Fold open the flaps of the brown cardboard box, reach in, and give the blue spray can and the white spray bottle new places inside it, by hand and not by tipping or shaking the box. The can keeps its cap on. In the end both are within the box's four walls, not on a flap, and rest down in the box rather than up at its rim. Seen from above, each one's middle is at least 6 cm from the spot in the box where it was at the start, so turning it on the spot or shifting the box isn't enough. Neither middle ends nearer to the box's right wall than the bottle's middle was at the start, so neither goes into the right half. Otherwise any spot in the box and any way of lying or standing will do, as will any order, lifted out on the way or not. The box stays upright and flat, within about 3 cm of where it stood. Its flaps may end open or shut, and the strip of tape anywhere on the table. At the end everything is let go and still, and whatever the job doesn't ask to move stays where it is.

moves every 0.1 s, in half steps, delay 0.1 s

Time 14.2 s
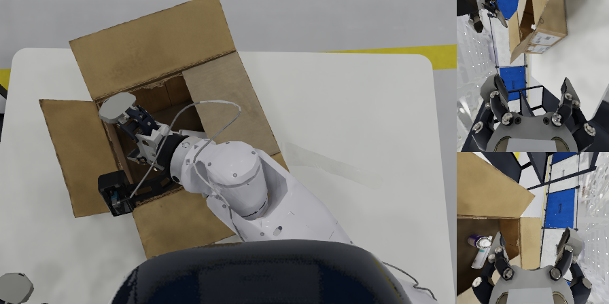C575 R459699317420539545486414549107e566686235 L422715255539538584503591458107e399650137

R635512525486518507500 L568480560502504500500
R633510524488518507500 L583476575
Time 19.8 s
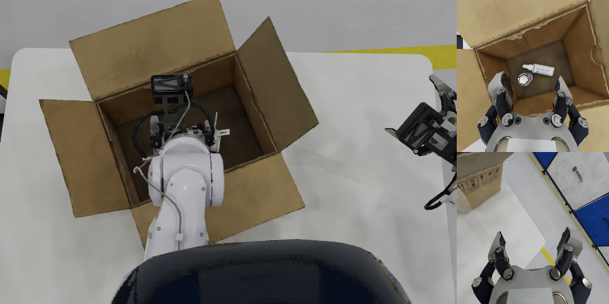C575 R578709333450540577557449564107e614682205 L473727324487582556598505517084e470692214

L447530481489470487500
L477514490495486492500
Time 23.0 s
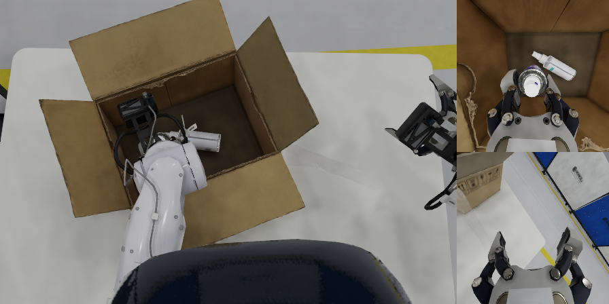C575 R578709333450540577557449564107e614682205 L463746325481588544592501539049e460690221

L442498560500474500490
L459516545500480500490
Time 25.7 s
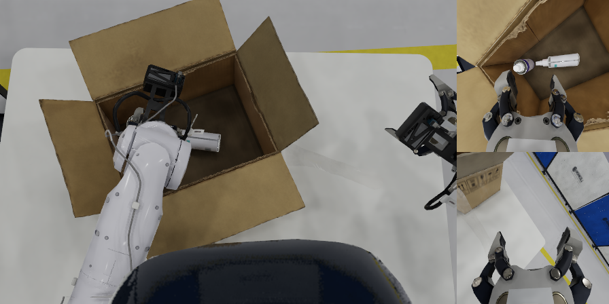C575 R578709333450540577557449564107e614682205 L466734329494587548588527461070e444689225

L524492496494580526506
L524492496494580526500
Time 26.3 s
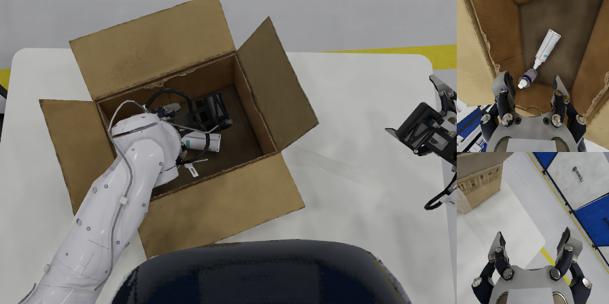C575 R578709333450540577557449564107e614682205 L476733327511591540518537409079e434683232

L504496498497536514500e472466526
L496498502500508506500e481480515
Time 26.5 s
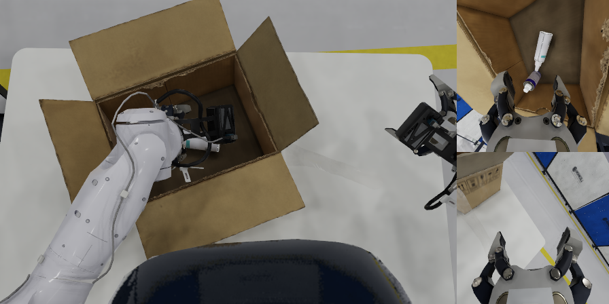C575 R578709333450540577557449564107e614682205 L477732327512592537502537407080e431680234

L496500502
hold
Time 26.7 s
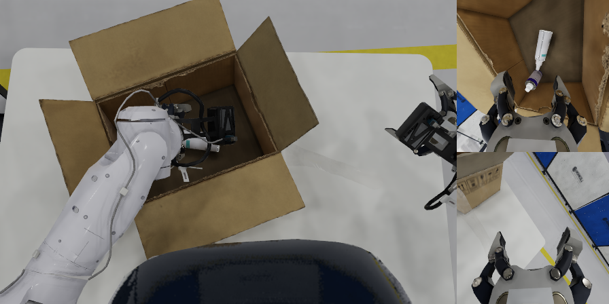C575 R578709333450540577557449564107e614682205 L477732327511592537502537407080e430679235

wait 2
L500530506
L499560512500502500500
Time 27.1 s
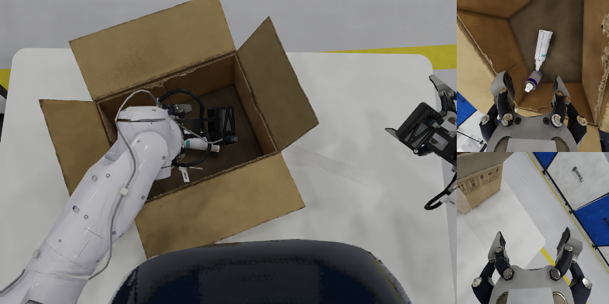C575 R578709333450540577557449564107e614682205 L477734328512592537502537407080e431679235

L497562508
L499560508e503478520
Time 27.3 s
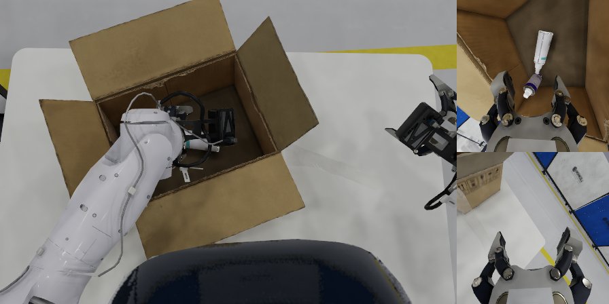C575 R578709333450540577557449564107e614682205 L476741329512592536501537407080e431678237

L503566512e510476525
L491560509498504504500
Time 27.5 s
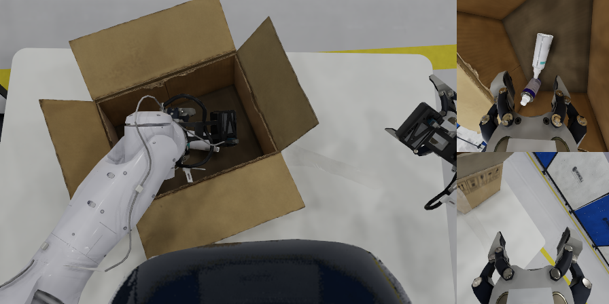C575 R578709333450540577557449564107e614682205 L478747330513592537501537407080e432676238

L496560508
L501560512
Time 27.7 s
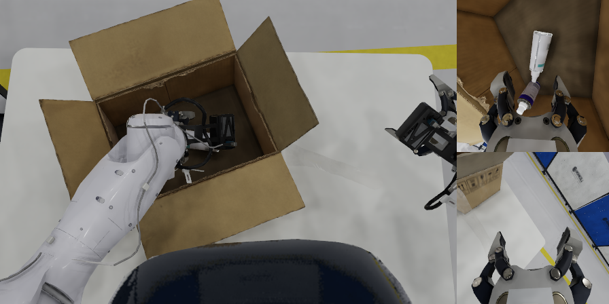C575 R578709333450540577557449564107e614682205 L477753331513592536500537407080e435675240

L501560508
L498534504
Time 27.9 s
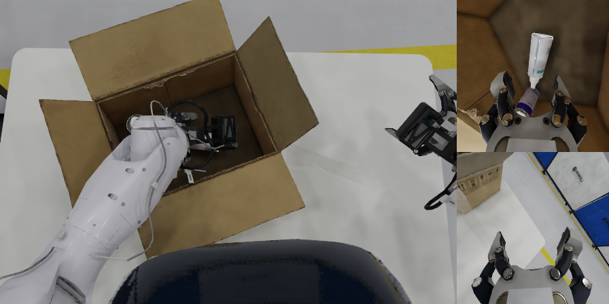C575 R578709333450540577557449564107e614682205 L478759332513592536500536407080e439674241

L498526504500498502492
L501526508502500502492
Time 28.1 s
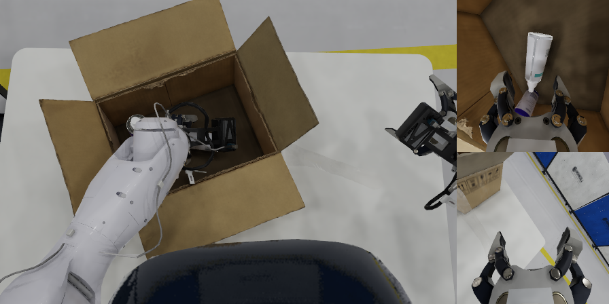C575 R578709333450540577557449564107e614682205 L478762333513592536501536407079e443674242

L500522504500500502494
L498516504500500502484
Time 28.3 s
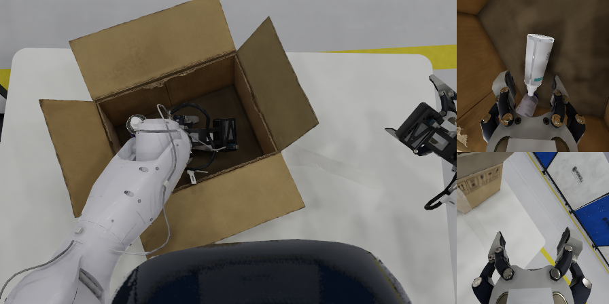C575 R578709333450540577557449564107e614682205 L478764333512592536500536407073e446673243

L500516506500500500485
L502510502500500500460
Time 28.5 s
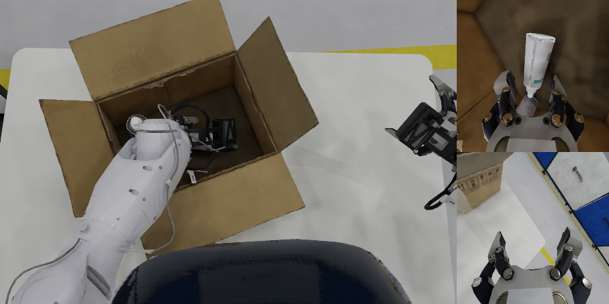C575 R578709333450540577557449564107e614682205 L478766334513592536500536407063e449672244

L496502500500500502465
L498500500500500502475
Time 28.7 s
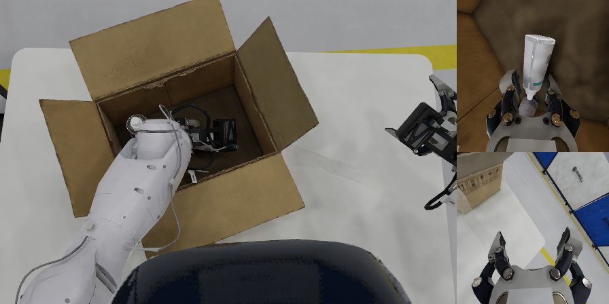C575 R578709333450540577557449564107e614682205 L478766334512592536500537407043e450671244

L500502500500500500486
L502502498500502500486
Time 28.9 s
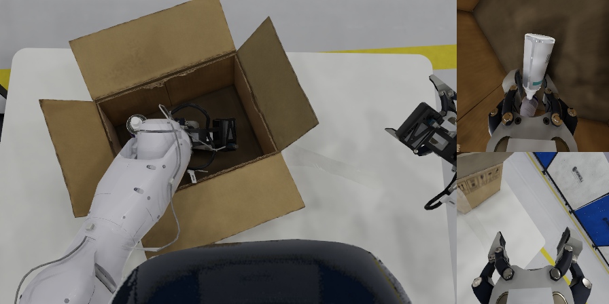C575 R578709333450540577557449564107e614682205 L478766334512592536501536407043e450671244

L502500498500502500486
L502496498
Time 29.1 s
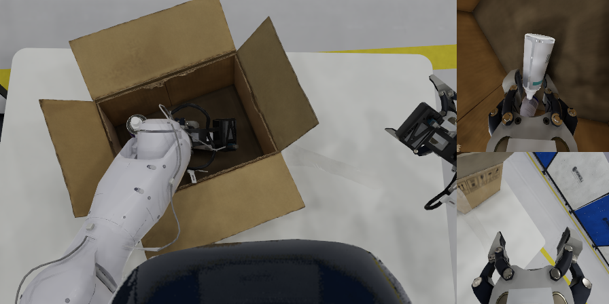C575 R578709333450540577557449564107e614682205 L478766334512592536500537407043e450671244

L500492500
L502482500
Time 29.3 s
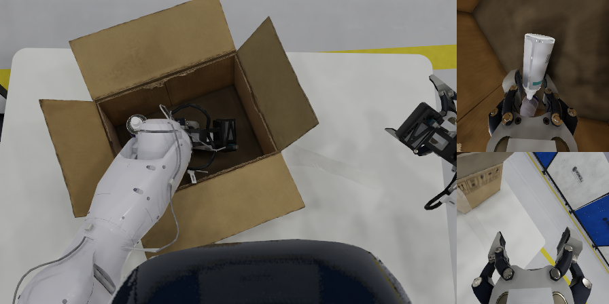C575 R578709333450540577557449564107e614682205 L478765334512592536500537407043e448672244

L502474500
L504482500
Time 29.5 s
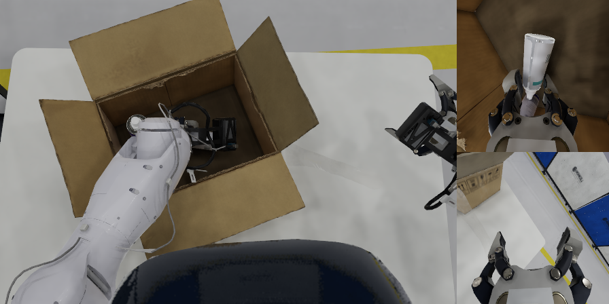C575 R578709333450540577557449564107e614682205 L477763334511593536500536407043e446672244

L506494500
hold
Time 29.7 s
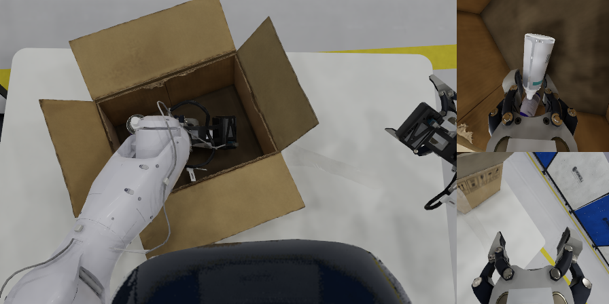C575 R578709333450540577557449564107e614682205 L478762334512592536500537407043e445672243

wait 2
L508500474486490499490
L513502451474480500490
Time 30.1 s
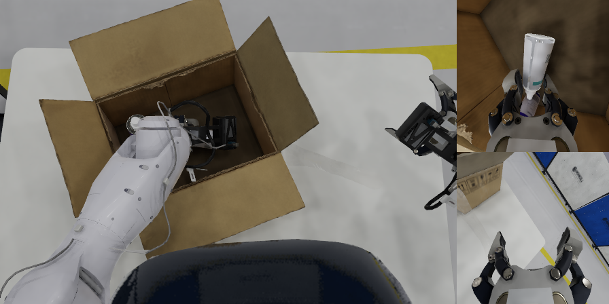C575 R578709333450540577557449564107e614682205 L477763331510594532503532405043e445673243

L493498449478482497490
L467498452484488497490
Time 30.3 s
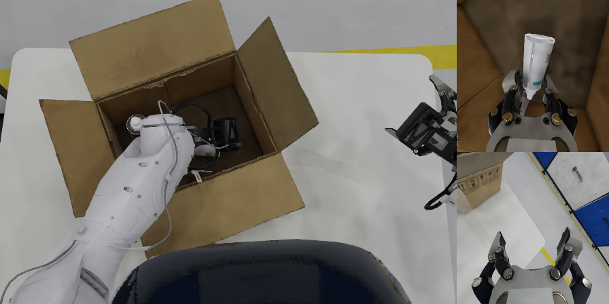C575 R578709333450540577557449564107e614682205 L479762326509596525509524403043e443675242

L439502452486488499490
L447500451484488499490
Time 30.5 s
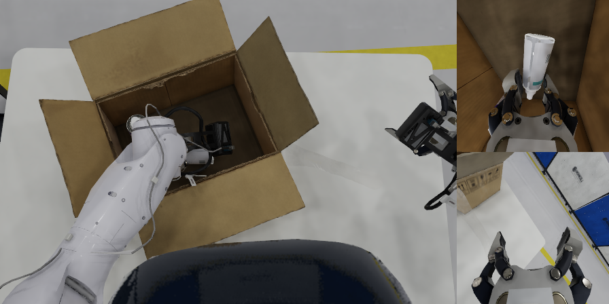C575 R578709333450540577557449564107e614682205 L471763321507598519514518403042e439677239

L464506468490490499490
L483516485496494498490e480494501
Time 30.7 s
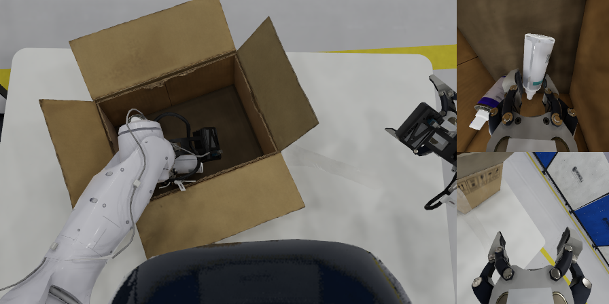C575 R578709333450540577557449564107e614682205 L467763317507599515517514403042e435678237

L495516492e487488509
L488512499
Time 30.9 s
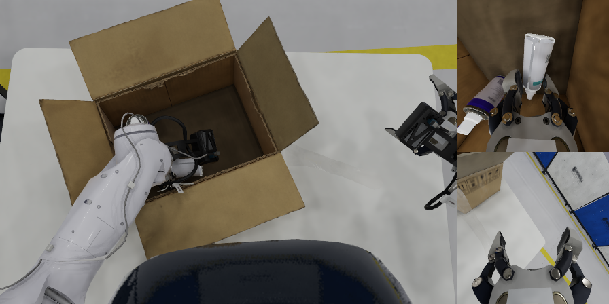C575 R578709333450540577557449564107e614682205 L467765316508599514519513403042e434678237

L496504502500500502520
L498500502500500502520
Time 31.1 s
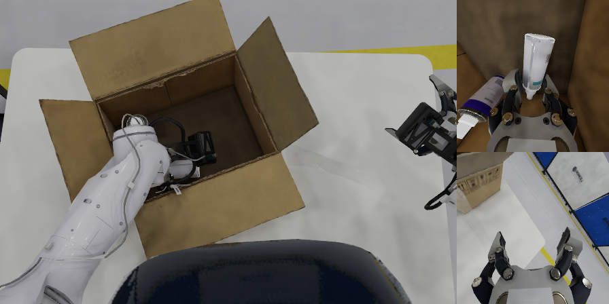C575 R578709333450540577557449564107e614682205 L466766315507599514519513403044e434677238

L500498504502502500517
L500500502500500500507
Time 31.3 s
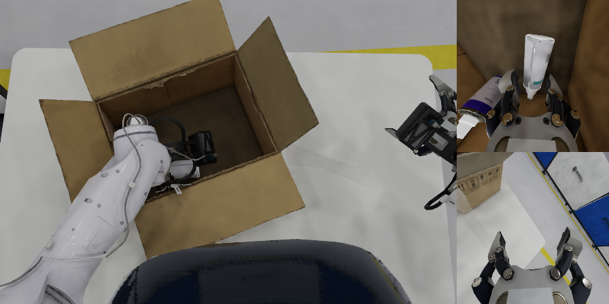C575 R578709333450540577557449564107e614682205 L467766316508599515518513403060e434677238

hold
hold
